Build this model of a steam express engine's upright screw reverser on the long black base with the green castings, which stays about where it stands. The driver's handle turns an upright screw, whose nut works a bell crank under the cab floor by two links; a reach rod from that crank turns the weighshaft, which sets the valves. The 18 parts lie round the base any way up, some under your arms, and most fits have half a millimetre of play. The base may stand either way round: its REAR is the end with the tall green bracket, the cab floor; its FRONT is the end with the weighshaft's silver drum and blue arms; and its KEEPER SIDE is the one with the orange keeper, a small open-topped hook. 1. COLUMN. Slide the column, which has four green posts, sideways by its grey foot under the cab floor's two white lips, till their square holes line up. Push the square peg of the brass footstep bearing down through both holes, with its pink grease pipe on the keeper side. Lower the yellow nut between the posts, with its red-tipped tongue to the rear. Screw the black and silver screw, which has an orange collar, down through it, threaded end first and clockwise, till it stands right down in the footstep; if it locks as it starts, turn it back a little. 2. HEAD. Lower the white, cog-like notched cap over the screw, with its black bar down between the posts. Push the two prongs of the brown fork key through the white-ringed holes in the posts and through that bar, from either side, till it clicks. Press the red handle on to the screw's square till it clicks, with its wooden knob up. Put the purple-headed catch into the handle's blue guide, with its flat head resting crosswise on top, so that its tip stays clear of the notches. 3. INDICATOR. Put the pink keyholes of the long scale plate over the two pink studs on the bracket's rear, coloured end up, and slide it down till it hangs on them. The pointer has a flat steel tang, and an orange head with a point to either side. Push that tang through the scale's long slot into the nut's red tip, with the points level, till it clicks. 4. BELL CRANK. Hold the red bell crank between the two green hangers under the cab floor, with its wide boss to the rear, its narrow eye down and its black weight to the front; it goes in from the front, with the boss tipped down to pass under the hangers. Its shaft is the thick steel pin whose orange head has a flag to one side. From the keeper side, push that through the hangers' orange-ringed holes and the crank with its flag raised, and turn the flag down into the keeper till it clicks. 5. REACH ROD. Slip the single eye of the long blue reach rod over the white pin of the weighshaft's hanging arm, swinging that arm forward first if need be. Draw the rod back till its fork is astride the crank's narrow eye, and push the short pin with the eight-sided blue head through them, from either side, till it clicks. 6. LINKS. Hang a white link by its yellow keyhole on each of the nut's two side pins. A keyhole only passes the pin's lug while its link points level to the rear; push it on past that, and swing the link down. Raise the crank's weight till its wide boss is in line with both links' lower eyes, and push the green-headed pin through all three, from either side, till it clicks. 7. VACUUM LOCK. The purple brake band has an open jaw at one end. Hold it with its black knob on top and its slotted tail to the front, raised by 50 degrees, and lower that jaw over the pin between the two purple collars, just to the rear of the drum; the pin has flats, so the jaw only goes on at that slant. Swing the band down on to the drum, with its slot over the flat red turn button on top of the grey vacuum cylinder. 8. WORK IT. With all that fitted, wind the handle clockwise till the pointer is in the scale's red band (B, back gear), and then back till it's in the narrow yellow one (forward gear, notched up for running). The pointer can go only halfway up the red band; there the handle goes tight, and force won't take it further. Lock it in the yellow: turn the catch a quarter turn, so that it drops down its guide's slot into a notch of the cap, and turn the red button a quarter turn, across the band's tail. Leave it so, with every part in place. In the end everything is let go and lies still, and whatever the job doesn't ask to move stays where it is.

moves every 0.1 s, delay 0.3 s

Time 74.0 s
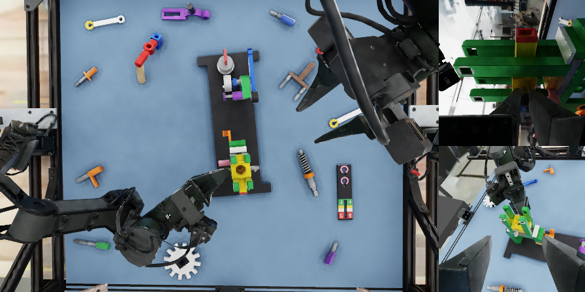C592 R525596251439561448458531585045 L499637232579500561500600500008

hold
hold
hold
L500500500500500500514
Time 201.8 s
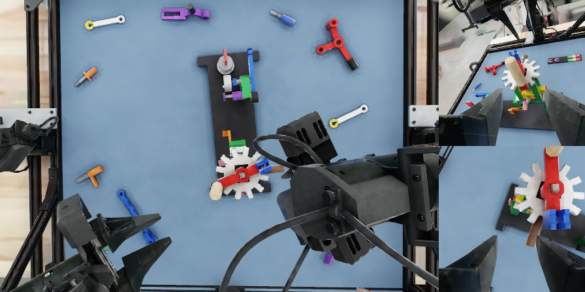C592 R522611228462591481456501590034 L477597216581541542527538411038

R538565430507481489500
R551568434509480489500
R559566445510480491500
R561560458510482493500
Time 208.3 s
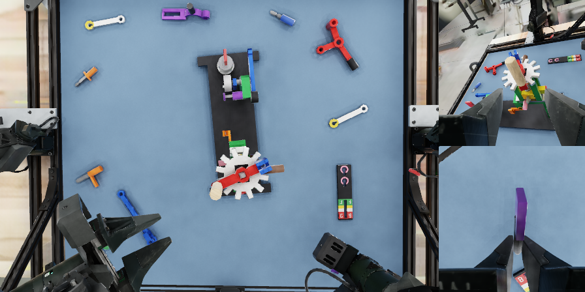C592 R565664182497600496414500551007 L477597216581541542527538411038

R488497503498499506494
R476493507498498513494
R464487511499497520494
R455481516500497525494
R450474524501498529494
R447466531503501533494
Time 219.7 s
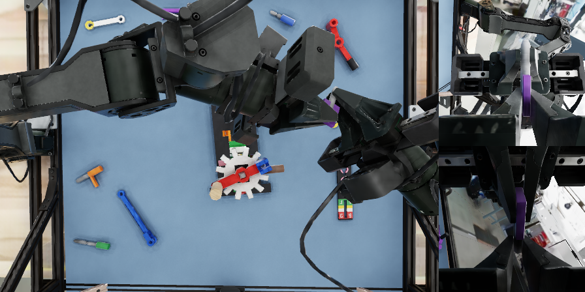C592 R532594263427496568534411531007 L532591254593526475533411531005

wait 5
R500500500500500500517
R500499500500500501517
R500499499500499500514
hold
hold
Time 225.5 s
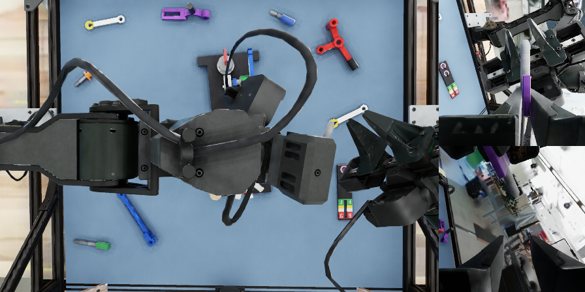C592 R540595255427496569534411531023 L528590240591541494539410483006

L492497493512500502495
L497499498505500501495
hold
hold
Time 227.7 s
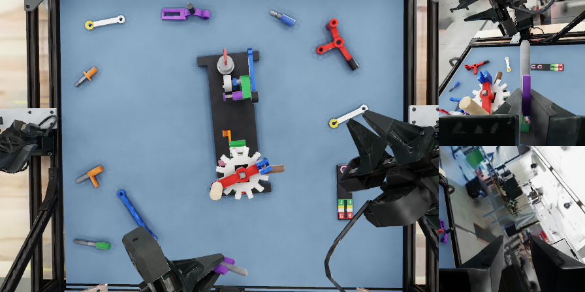C592 R540595255427496569534411531023 L497595206576551540528530409006

hold
hold
R497499498498499502500
R491496492495497507500
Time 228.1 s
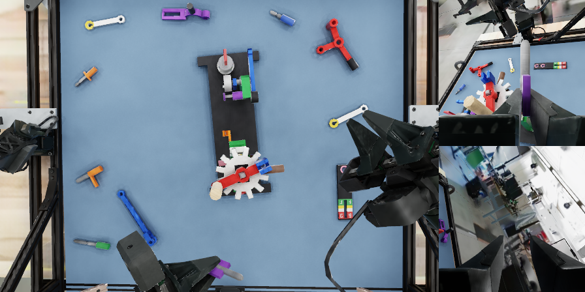C592 R540595255427496569534411531023 L496595206576550541527533410006

R482492483490493513500
R475489473485490518500
R469487465480488522500
R465488458477486525500
R463489454474484527500
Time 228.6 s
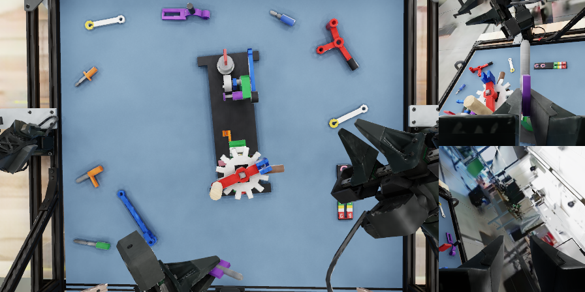C592 R537593252425494566540416538023 L496595206576550541527533410006

R464491450473482528500
R467493448471482527500
R471497448472482525500
R475500450474482523500
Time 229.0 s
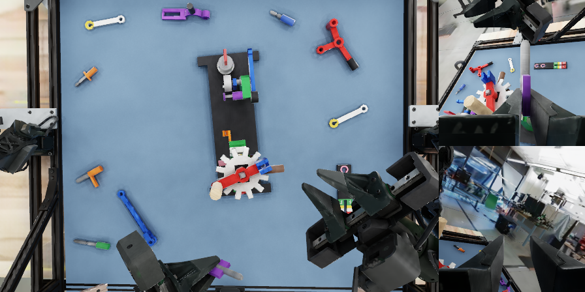C592 R522589233416486552552456573023 L496595206576550541527533410006

R480502456476484520500
R485503463479486516500
R491503473484489512500
R495502484491493507500
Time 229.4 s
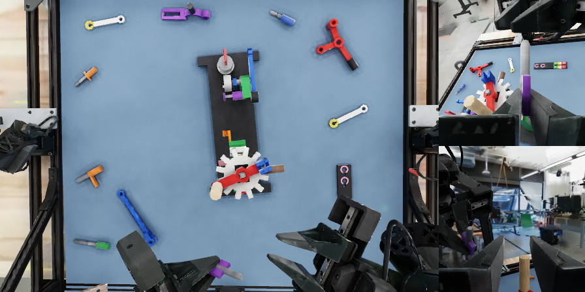C592 R511588212411476538538504592023 L496595206576550541527533410006

R498501494497497503500
hold
hold
hold
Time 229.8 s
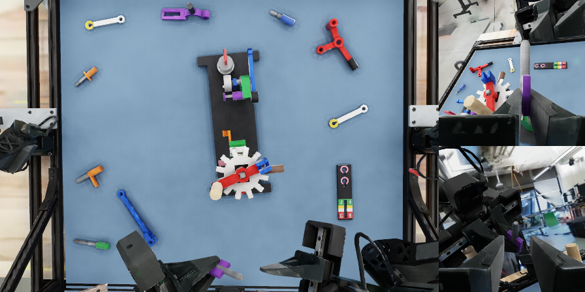C592 R508590202410470531524526593023 L496595206576550541527533410006

hold
R496499502
R493498502
R491498503
R492497503
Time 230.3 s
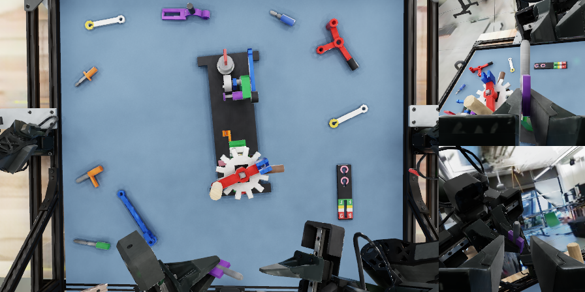C592 R508590202410470531523527594023 L496595206576550541527533410006

R495498502
R496499501
R494499502
R494497502501500500500
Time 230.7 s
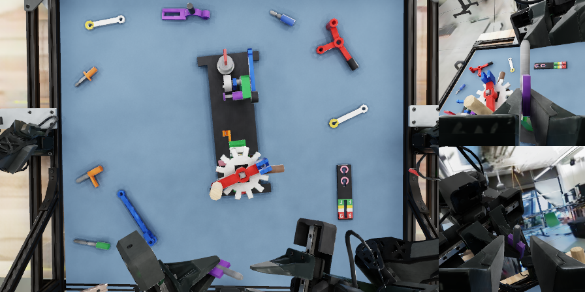C592 R505589203410470531523526594023 L496595206576550541527533410006

R495498503
R497498501
R497498501
R496498501
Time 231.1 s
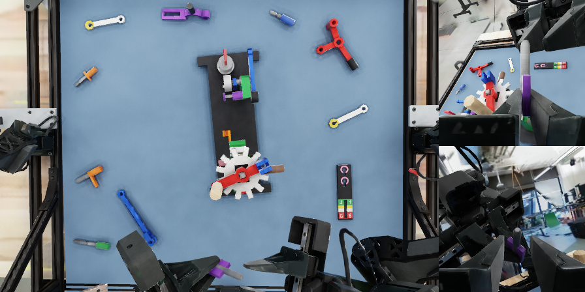C592 R503588204410470531524526594023 L496595206576550541527533410006

R496499502
R497498501
R497498501
R498498501
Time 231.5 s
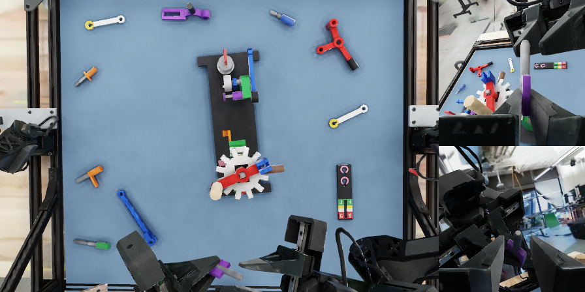C592 R501588204410470531524525594023 L496595206576550541527533410006

R499499501
R498499501
R498499501
R498498501
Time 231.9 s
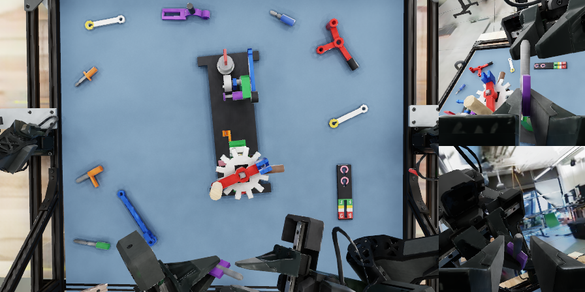C592 R500588205410470531524525594023 L496595206576550541527533410006

R498499500
R498499501
R497499501
R498499501
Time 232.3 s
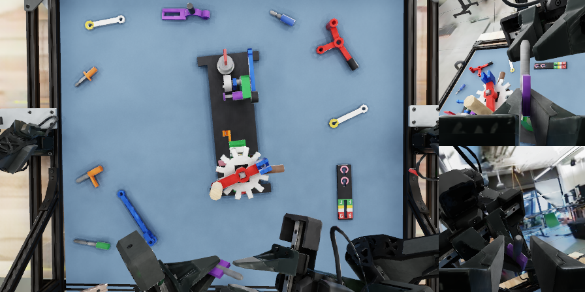C592 R499587205410470531524525594023 L496595206576550541527533410006

R498499501
R498498501
R498498500
hold
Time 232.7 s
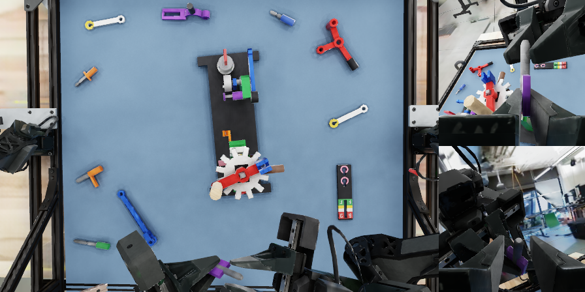C592 R498587205410470531524525594023 L496595206576550541527533410006

hold
hold
hold
hold
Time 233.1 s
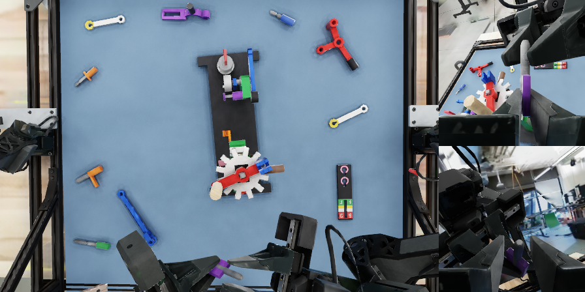C592 R498587206410470531524525594023 L496595206576550541527533410006

hold
R500500500500500500477
R500500500500500500477
R500500500500500500488
R501499501500500500494
R501500501500500500494
R500501500500500500494
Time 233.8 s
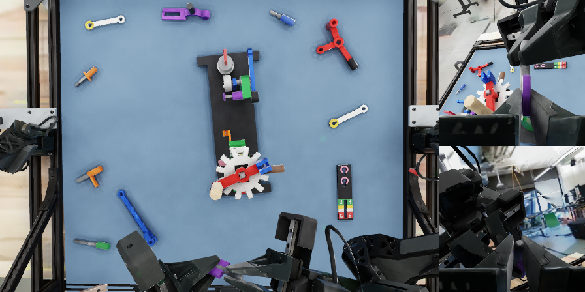C592 R498587206410470531524525594007 L496595206576550541527533410006

hold
hold
hold
hold
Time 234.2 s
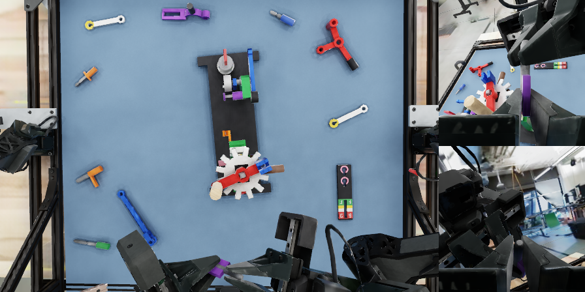C592 R498587206410470531523526594007 L496595206576550541527533410006

hold
hold
L500500500500500500517
L500500500500500500517
L500501500500500500513
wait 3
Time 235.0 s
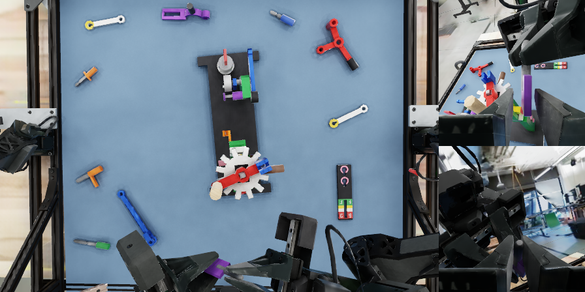C592 R498587205410470531523526594007 L496595206576550541527533410020

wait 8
L495496497
L483489490
L473484486
L476486489
L489493495
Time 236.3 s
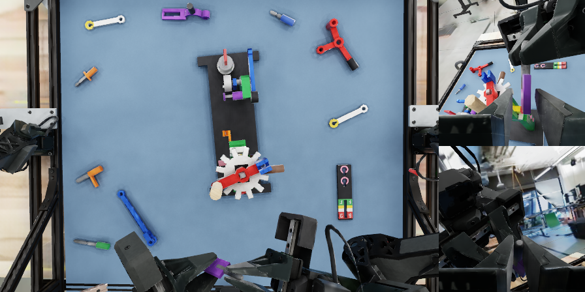C592 R498587205410470531523526594007 L494594205576550541527533410021

L498498499
hold
hold
hold
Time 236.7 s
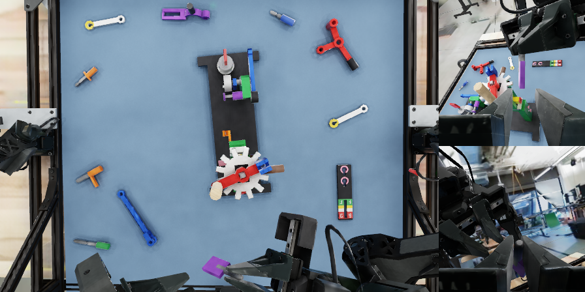C592 R498587205410470531523526594007 L487589201576550541528533410021

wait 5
R504495507497503499494
R514486519492508499494
R517484523491509500494
R510491513495505500494
R502498503
hold
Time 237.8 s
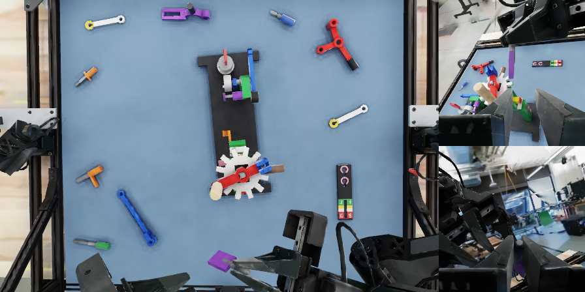C592 R501584210412473538530531590007 L487589201576550541528533410021

hold
hold
L503498505498501501500
L509492514494505501500
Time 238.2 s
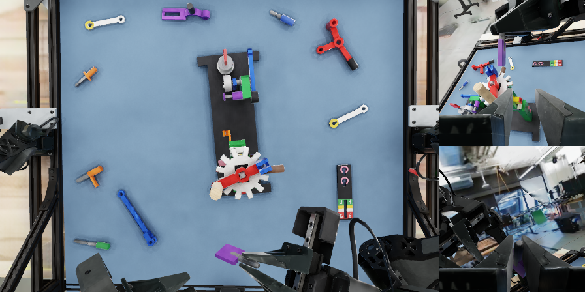C592 R502582212413474541532533589007 L487589201576550541528533410021

L514485521492509499500
L512485519493509498500
L505492508497505499500
L500497501
hold
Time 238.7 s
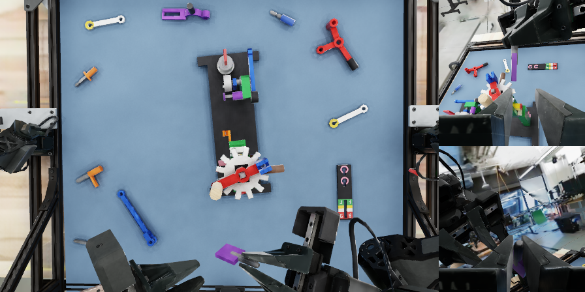C592 R502582212413474541532533589007 L491586207579552532521526406021

hold
hold
hold
hold
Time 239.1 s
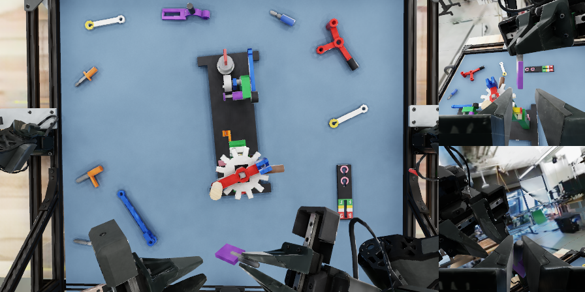C592 R502582212413474541532533589007 L491584208580553529518525405021

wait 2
L502501501
L503502501
L504503501
L504504501499501500500
L504503501
L504503501
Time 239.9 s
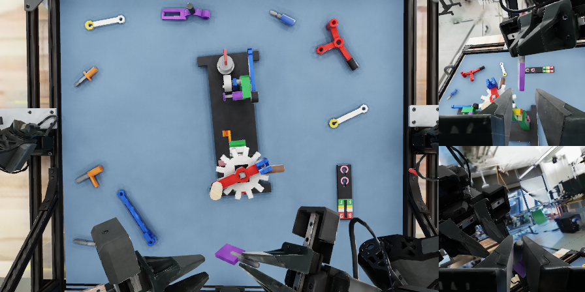C592 R502582212413474541532533589007 L492585208580553529519524405021

L503502502
L503503501
L504503501499501501500
L504501501
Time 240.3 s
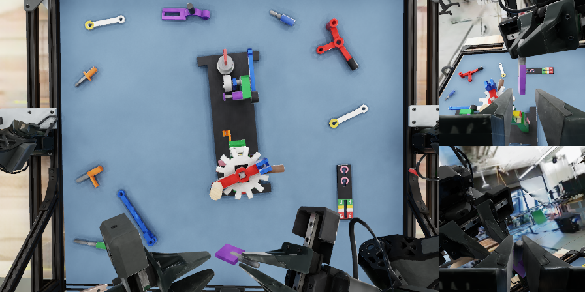C592 R502582212413474541532533589007 L494586209580553528518523404021

L504502501
L504503502
L504503501
L504503501
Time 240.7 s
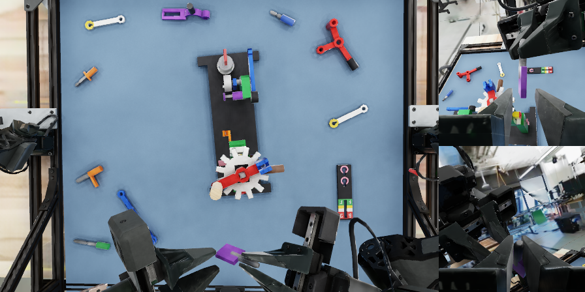C592 R502582212413474541532533589007 L495587210580553527517522404021

L504503501
L503502501
L504503501
L504503501
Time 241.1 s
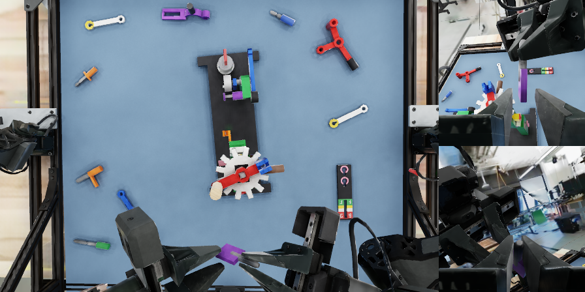C592 R502582212413474541532533589007 L497588210580553527517522404021

L503503501
L503502501
L504503501
L504503501
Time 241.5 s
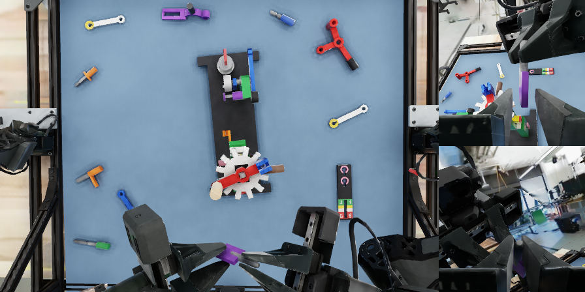C592 R502582212413474541532533589007 L498589211580553527517522404021

L504503501
L503502500
L502502501
hold
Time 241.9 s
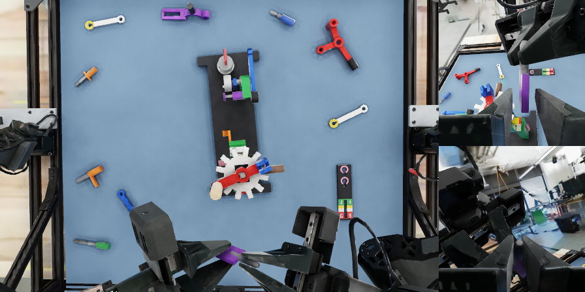C592 R502582212413474541532533589007 L500590211580553527517522404021

hold
hold
hold
hold
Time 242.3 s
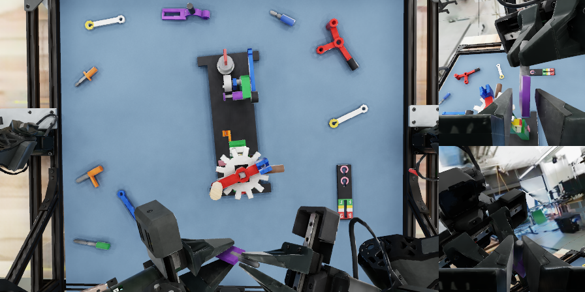C592 R502582212413474541532533589007 L501590211580554527517522404021

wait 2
L499499500500500499479
L500500500500500500479
L500500500500500500490
L500500500500500500495
L500500500500500500495
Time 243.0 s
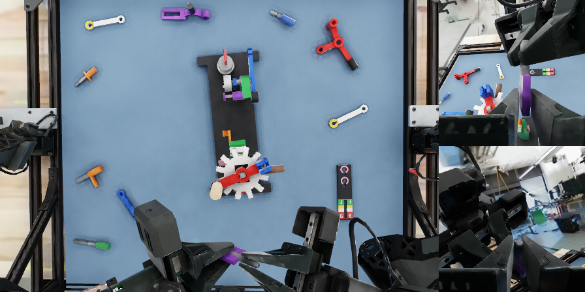C592 R502582212413474541532533589007 L500590211580553527517522404008

L500499500500500500495
hold
hold
hold
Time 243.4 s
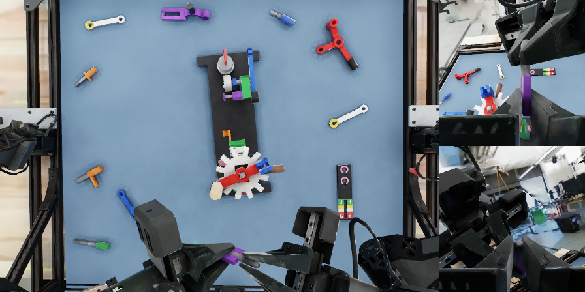C592 R502582212413474541532533589007 L500590212580554527517523404005

hold
R500500500500500500517
R500500500500500500517
R500500500500500500514
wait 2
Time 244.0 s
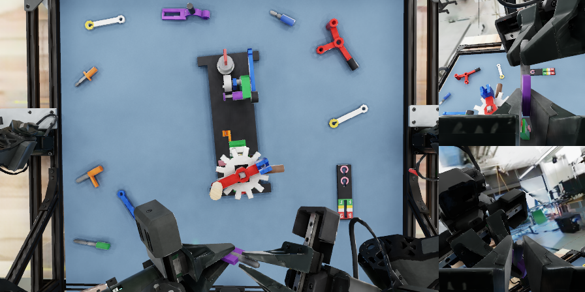C592 R502582212413474541532533589015 L500590212580554527517522404005

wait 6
R510503494
R528509485
R533512482
R519506491
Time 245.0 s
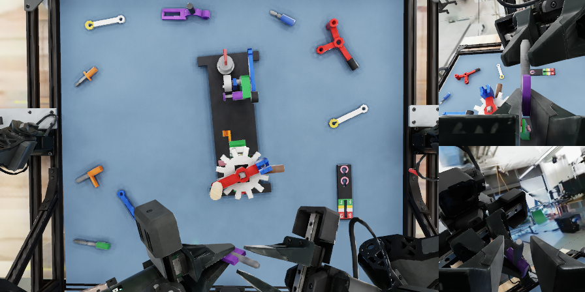C592 R503582212413474541532533589023 L500590211580554527517522404005

R505501499
hold
hold
hold
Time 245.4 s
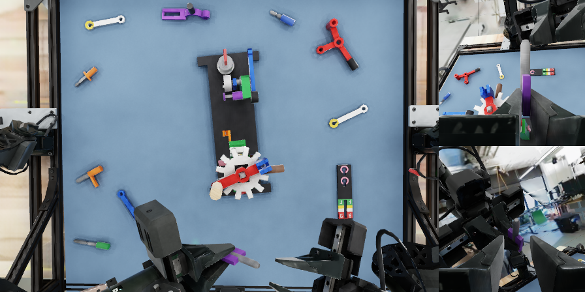C592 R512585207413474541532533589023 L500590211580554527517522404005

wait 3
R500499501
R502497502502499498500
R505496503504499497500
R508495504505498496500
R510493507506498495500
R512494509508497493500
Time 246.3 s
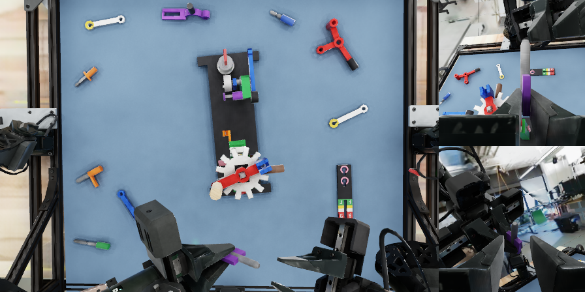C592 R513584208412474541532531589023 L500590211580554527517522404005

R514496510510497492500
R517499512510497491500
R519503513511496490500
R521506515511496489500
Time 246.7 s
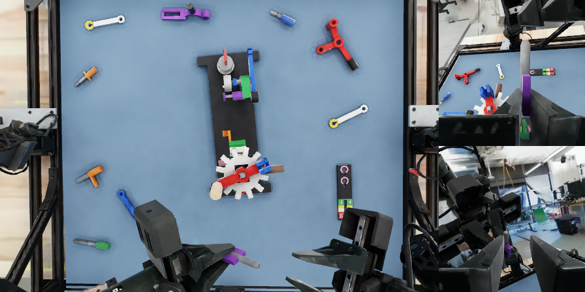C592 R517581211409477535531520593023 L500590211580554527517522404005

R523510516511495489500
R524515517511495489500
R524520517511495489500
R524522517510496489500
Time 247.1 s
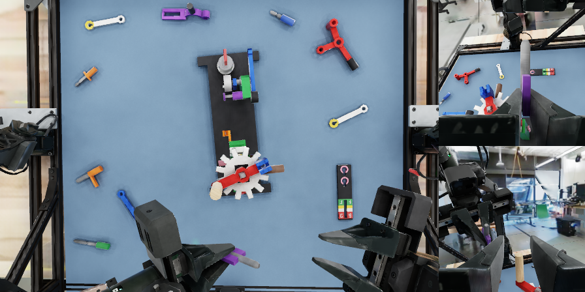C592 R525582217405485528528501596023 L500590211580554527517522404005

R524525516509496488500
R523527516509496489500
R521527515508497490500
R518526512507497491500
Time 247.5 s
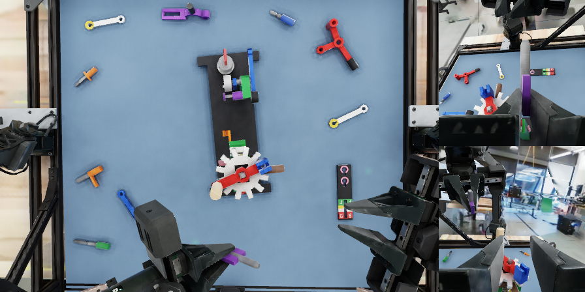C592 R535590224402496520521483596023 L500590211580554527517522404005

R516523512506497492500
R514520509505498493500
R510515506503498495500
R506510504502499497500
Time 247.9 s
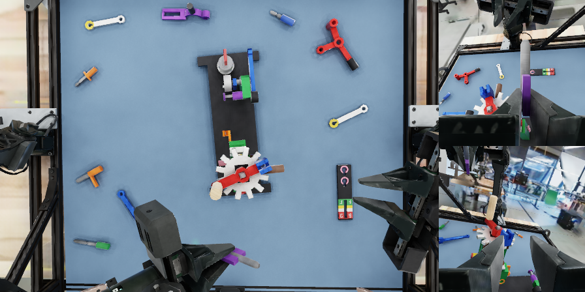C592 R543600231402507516513471595023 L500590211580554527517522404006

R502504502
hold
hold
hold
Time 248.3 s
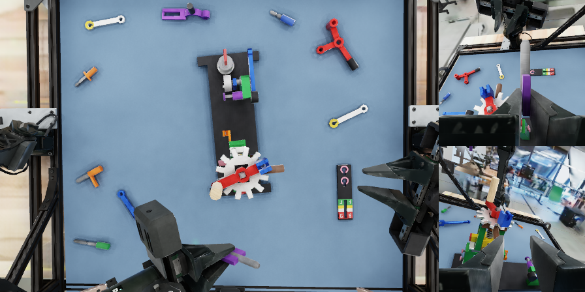C592 R546605233402512514509467594023 L500590211580554527517522404006

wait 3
L501502500498500500495
L504503501493499500495
L506505500487498501495
L509507499481497501495
L512510499476497502495
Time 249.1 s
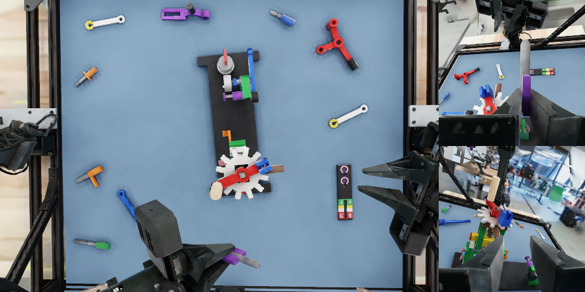C592 R546605233402512514509466594023 L501591211580554526517521404006

L513509499471495503495
L514509499467494505495
L513508499464493506495
L512506501462492507495
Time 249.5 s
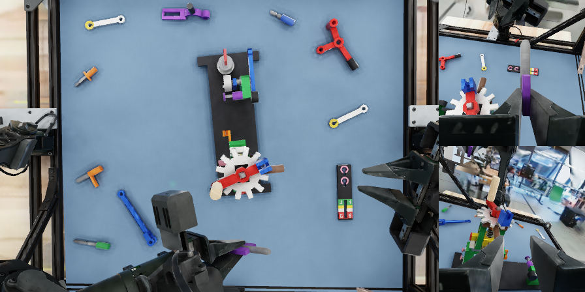C592 R546605233402512514509466594023 L505594212578561513522494403006

L511504501461492508495
L510500502461492510495
L508498502462492511495
L506494504464492511495
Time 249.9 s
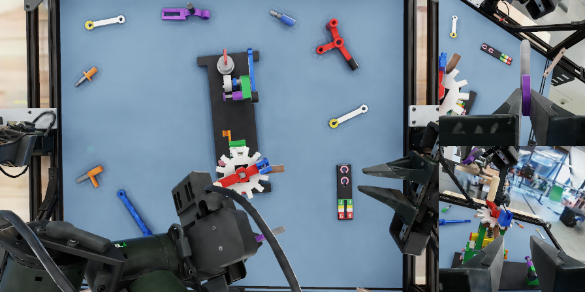C592 R546605233402512514509466594023 L510597212573567489534450421006

L504492506467493511495
L503491506471494511495
L502492506475495510495
L501492505479497509495
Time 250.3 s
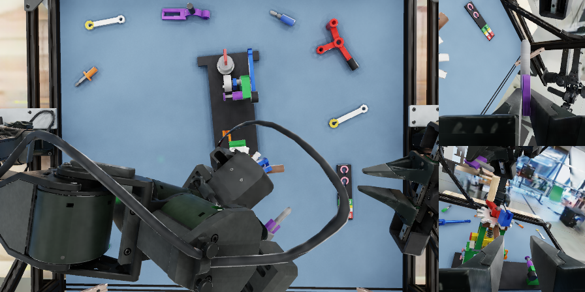C592 R546605233402512514509466594023 L513597214568566467550426455006

L500495504484498507495
L500497503491499504495
L500499500496500502495
L500498499
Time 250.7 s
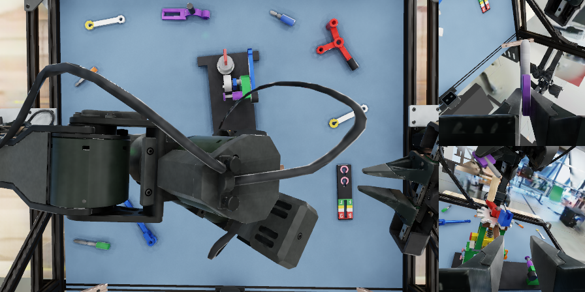C592 R546605233402512514509466594023 L514593217562558447563423490006

hold
hold
hold
hold
